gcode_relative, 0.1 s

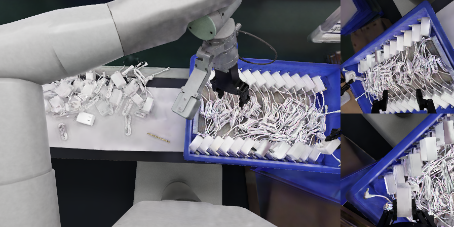R 244 -442 118, -7 29 -96, 69 71 16, 25. L 333 -107 237, -29 -34 -90, 49 75 -44, 53. Camera 159 37 767, 23 2 -97, 4 -100 -1

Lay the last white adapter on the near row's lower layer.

T1 G91 G1 X-4.0 Y3.8 Z-8.1 A-1.4 B1.3 C1.5 S0.0
T2 G91 G1 X0.0 Y0.0 Z0.0 A0.0 B0.0 C0.0 S54.0
